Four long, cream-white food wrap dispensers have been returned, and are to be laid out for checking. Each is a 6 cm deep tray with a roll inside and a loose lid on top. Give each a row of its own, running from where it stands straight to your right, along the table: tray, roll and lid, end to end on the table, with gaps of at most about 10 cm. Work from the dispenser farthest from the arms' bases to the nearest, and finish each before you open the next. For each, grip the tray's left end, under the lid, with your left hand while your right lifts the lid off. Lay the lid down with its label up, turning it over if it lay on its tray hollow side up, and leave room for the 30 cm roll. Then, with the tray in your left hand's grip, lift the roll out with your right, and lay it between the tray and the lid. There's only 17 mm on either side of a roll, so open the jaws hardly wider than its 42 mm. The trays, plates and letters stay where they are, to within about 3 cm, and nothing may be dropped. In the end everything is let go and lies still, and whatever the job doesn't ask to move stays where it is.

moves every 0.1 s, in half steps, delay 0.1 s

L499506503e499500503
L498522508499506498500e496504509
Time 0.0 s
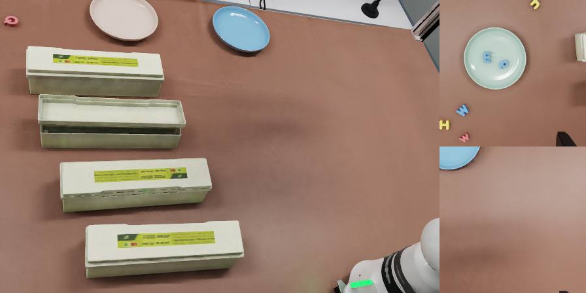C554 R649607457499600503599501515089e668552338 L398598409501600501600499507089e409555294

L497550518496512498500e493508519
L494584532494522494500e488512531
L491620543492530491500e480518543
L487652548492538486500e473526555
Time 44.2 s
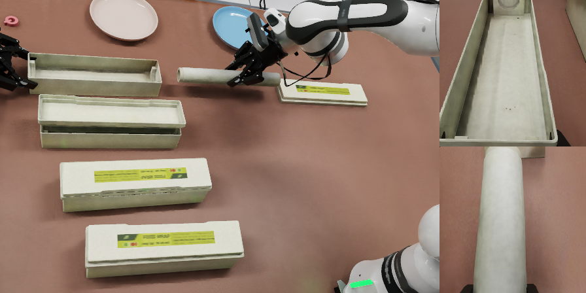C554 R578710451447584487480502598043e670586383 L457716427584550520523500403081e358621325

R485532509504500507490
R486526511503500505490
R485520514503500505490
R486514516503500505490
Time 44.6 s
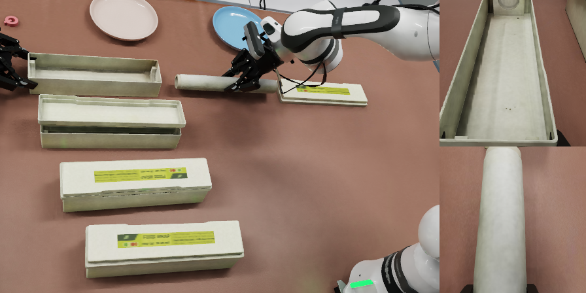C554 R578716450447584487480502598043e670589385 L457716427584550520523500403081e358621325

R486512518503500505490
R486514518504500507490
R487510517504500507490
R486506516503500505490
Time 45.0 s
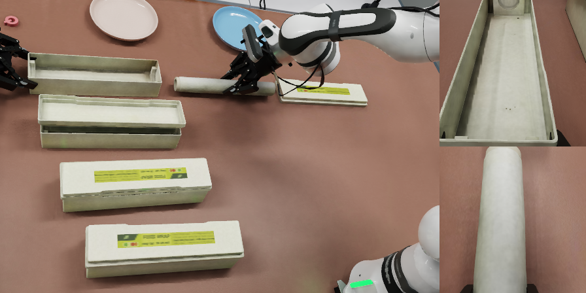C554 R578718450447584487481502598043e670590385 L457716427584550520523500403081e358621325

R486502516503500505490
R487498517503500505490
R487498517503498505490
R487498517503498505490
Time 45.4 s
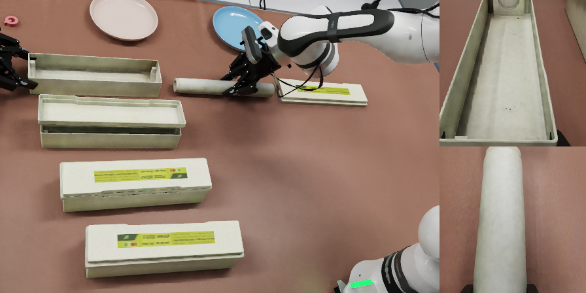C554 R578719450446583487481502598043e670591386 L457716427584550520523500403081e358621325

R488500515
R489502509
R491502508
R492500505
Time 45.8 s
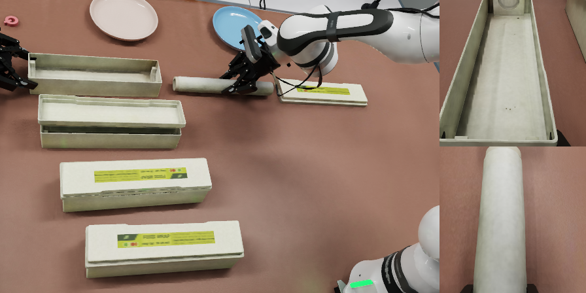C554 R577719451446583488480501598043e670592386 L457716427584550520523500403081e358621325

R493498504
R497498502
hold
hold
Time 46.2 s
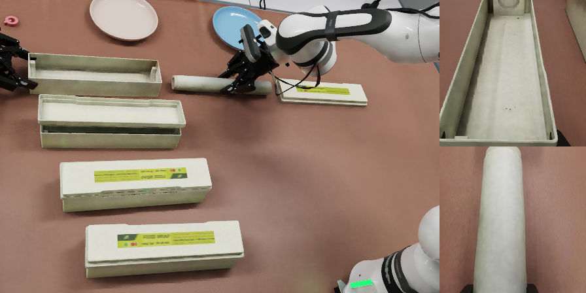C554 R576719452445583488480501598043e669593387 L457716427584550520523500403081e358621325

hold
hold
R501498497500500500540 L500500500500500500514
R502498499500500500540 L500500500500500500509
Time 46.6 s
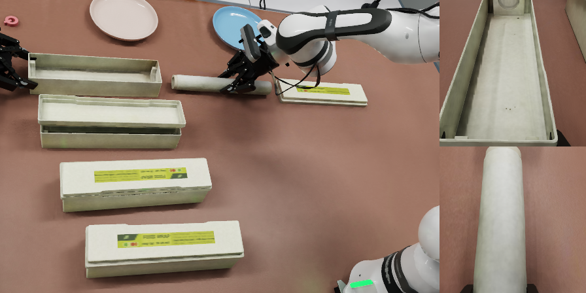C554 R576719452445582488480501598043e669593387 L457716427584550520523500403081e358621325

R502498499500500500540 L499500498500500500509
R502498499500500500540 L497500499500500500505
R501476497500500500526 L475488494
R501454497500500500512 L453476489
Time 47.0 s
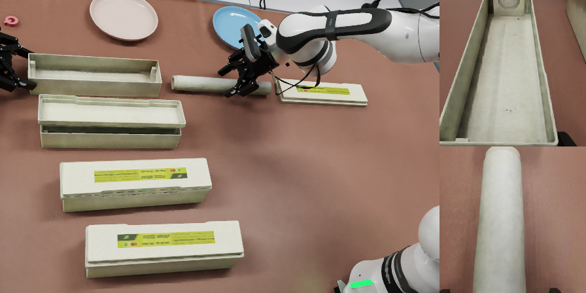C554 R576719452444582488480501598088e669592386 L457716428584550520523500403089e357621324

R500424496 L434462477
R502402492 L424454465
R500390481498500497500 L436456439498506501500
R499390472496502493500 L452462419499508503500
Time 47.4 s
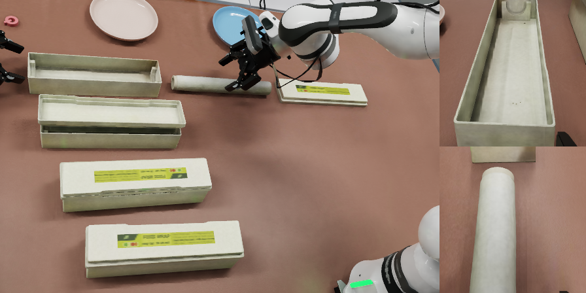C554 R573710454443582489479499598089e669589385 L450711427585549522525500403089e353619320

R487402456494502490500 L482474403499510503500
R477416444494502487500 L503482395500510504500
R463438433493502485500 L513488393500510504500
R453456428494502483500 L514490397503508505500
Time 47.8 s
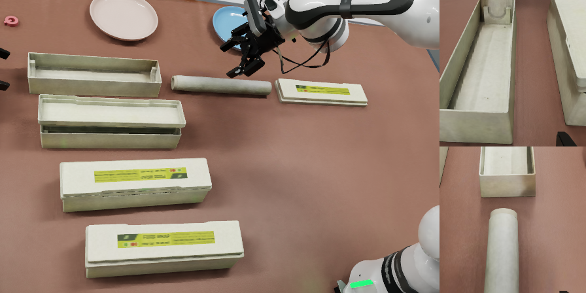C554 R569696451444582488479500598089e667581379 L447707415586548519523498403089e348614311

R446474425494502483500 L512490401504508507500
R447486427494502483500 L508488403504508507500
R451498432495502480500 L509490405504508507500
R455504436496502479500 L513494407504506507500
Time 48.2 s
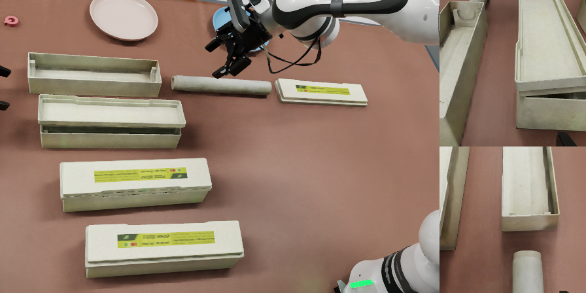C554 R556691441447584485479504598089e661577375 L450705401586548517521497402089e345610305

R457504442498502478500 L526506425504506507500
R455502446498502478500 L537514442504506507500
R451498451498502478500 L542520469506506506500
R449498452498502478500 L539526490506504506500
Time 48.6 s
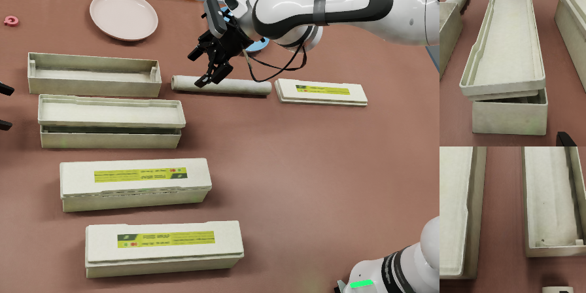C554 R545691430453586482479508597089e653577373 L456706389586548516520497402089e343609301

R447498453499502479500 L524524504506504506500
R447500456499502479500 L512520509505504504500
R447502456499502479500 L503514512505504504500
R445504457499502479500 L496512512
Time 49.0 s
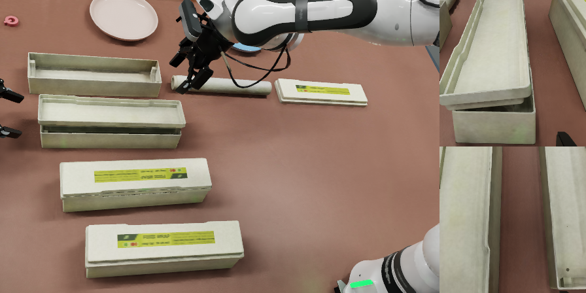C554 R533690420459589480479512597089e645577370 L460707387586550515519498402089e345609304

R441506459497502480500 L494510513
R438510461498502482500 L494510513
R435514463498502482500 L494510513
R439518470498502482500 L496508512
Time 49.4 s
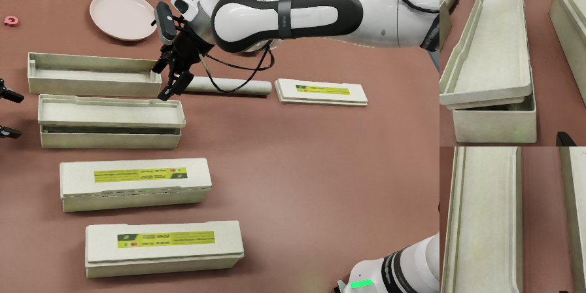C554 R523689410465591478480515597089e638579367 L460708388585550516518499402089e345609304

R453520482499502487500 L500506507
R461518491499502487500 L502502503
R470518497500504488500
R477516500502504487500
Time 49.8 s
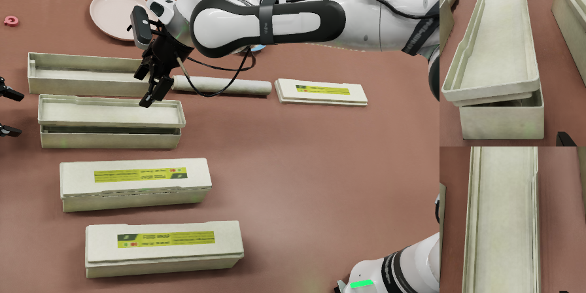C554 R515689404469592476480518596089e632582366 L460709389585551515518500402089e345609305

R479514501503504489500
R486514504503504489500
R490514506503504489500
R494514509503504489500
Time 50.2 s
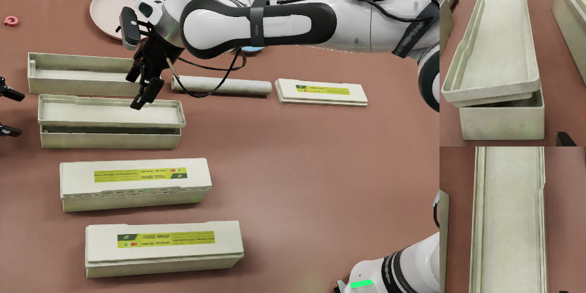C554 R512689402470592475480519596089e629584366 L460709389585551515518500402089e346609306

R492514510504502491500
R491516508504502491500
R490516506504504491500
R494516509504504491500
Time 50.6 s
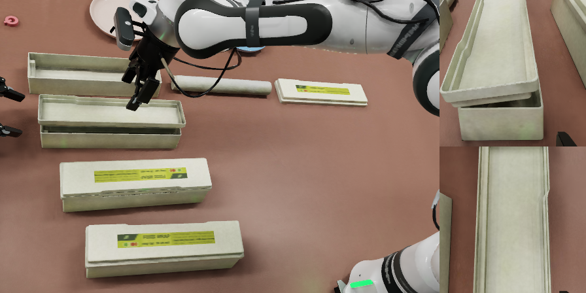C554 R509689400471592475480520596089e627585365 L460709389585551515517500402089e346609306

R498516513504504491500
R505514516504504491500
R507514519505504492500
R507514519505504492500
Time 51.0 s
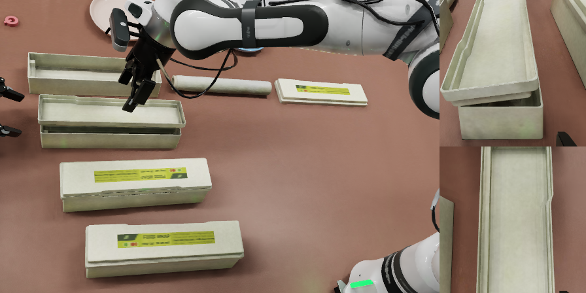C554 R508690400472592474480521596089e626586365 L459709389585550515517500402089e345609305

R508514516505504492500
R506512513503502493500
R503508508
R500504504
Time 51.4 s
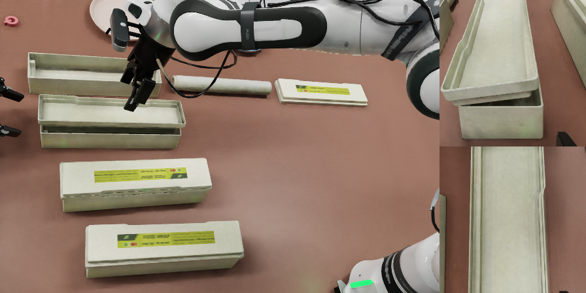C554 R509691402474594476482520596089e626587366 L459709389585550515518500402089e345609305

hold
hold
hold
hold
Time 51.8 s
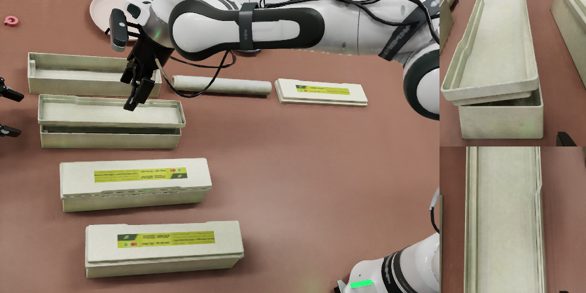C554 R509692402474594476482519596089e625588366 L459709389585550515518500402089e346609306

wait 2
R498508497 L510504501
R494520494 L518510503500498500500
R490534492503500501500 L531518504
R485546491 L542524507
R481550493505500504500 L544530510
R480548494505500504500 L542532511502494499500
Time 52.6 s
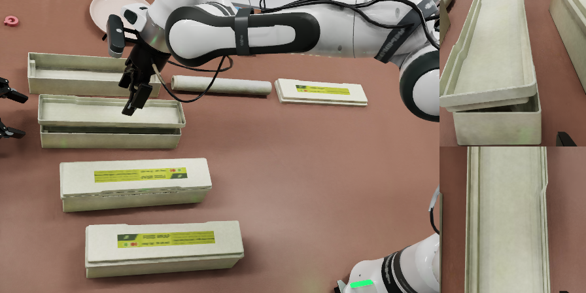C554 R508696400476594477481519596089e624590366 L463710389585551514517500401089e347609308

R485534498 L532528513501494497500
R489520502 L523522514500494496500
R490508506 L514516515501494494500
R491502508 L509514515501494494500
